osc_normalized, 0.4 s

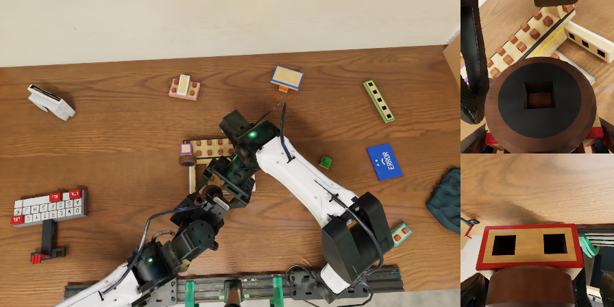R 217 35 169, -37 59 -72, -57 -76 -32, 79. L 213 57 146, 78 -30 -55, -55 -74 -38, 64. Camera 48 -5 911, 35 0 -94, -4 -100 -1

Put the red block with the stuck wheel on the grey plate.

[0.019, 0.027, -0.027, -0.010, 0.020, 0.004, -0.71, 0.003, -0.003, 0.002, -0.002, 0.002, -0.005, 0.50]
